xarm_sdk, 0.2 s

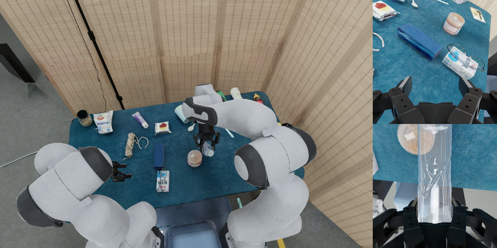R 372 -101 207, -57 -4 -82, 17 -98 -7, 46. L 325 320 116, 23 -75 -61, -81 -50 31, 74. Camera -126 19 1161, 57 -2 -82, -6 -100 -2
right.set_servo_cartesian([371.6, -101.2, 206.6, -175.1, 34.3, 12.4])
right.set_gripper_position(458)
left.set_servo_cartesian([324.8, 320.1, 116.0, 153.3, -46.5, -38.1])
left.set_gripper_position(742)

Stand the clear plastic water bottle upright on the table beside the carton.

right.set_servo_cartesian([384.1, -39.2, 215.6, -171.2, 42.8, 5.9])
right.set_gripper_position(61)
left.set_servo_cartesian([308.8, 315.9, 101.4, 159.6, -57.7, -43.6])
left.set_gripper_position(741)
